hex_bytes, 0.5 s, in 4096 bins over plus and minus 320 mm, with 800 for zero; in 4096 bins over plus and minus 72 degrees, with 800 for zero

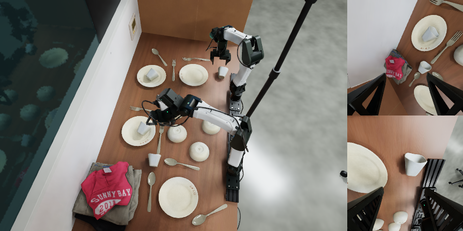R 304 1114 1095, 5 100 -4, 99 -5 -13, 83. L -90 962 549, -68 74 -3, 68 64 37, 83. Camera 1252, 0 85 53, 100 0 0

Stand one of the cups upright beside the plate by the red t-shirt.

8188568B477C777883221A369AAA856E96F6BEC239
